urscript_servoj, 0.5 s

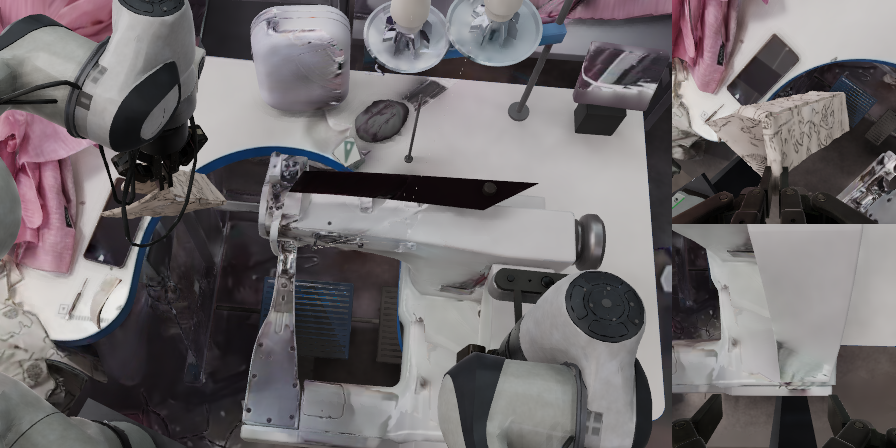R joints 17 -30 4 -155 3 124 -1, 337 -168 235, 0 0 -100, 33 -94 0, 87. L joints -10 -17 15 -139 11 112 -57, 389 380 250, -18 9 -98, 81 -54 -20, 9. Camera 91 -32 1200, 33 15 -93, 42 -91 0
servoj([0.2989, -0.5224, 0.0771, -2.7013, 0.0540, 2.1654, -0.0121]) # right
rq_move(1) # right
servoj([-0.1662, -0.2898, 0.2697, -2.4237, 0.1850, 1.9493, -0.9863]) # left
rq_move(228) # left

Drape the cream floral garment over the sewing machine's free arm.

rq_move(0) # right
servoj([-0.2098, -0.5477, 0.1325, -2.6622, 0.3235, 1.8498, -0.9621]) # left
rq_move(254) # left
